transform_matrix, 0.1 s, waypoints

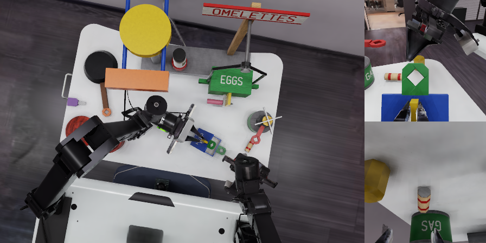R 225 -289 70, 44 -17 -88, 34 94 -2, 34. L 260 -127 89, -32 -94 -8, -95 33 0, 7. Camera 262 -67 999, 5 1 -100, 16 -99 0
right matrix: -0.831 0.344 0.438 0.225 0.296 0.939 -0.175 -0.289 -0.472 -0.016 -0.882 0.070; gripper: 0.034
left matrix: -0.030 -0.946 -0.324 0.260 -0.078 0.326 -0.942 -0.127 0.997 -0.003 -0.083 0.089; gripper: 0.007

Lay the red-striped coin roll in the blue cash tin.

right matrix: -0.802 0.369 0.470 0.236 0.321 0.930 -0.182 -0.284 -0.504 0.005 -0.864 0.068
left matrix: -0.012 -0.943 -0.331 0.258 -0.021 0.332 -0.943 -0.122 1.000 -0.004 -0.024 0.094; gripper: 0.000
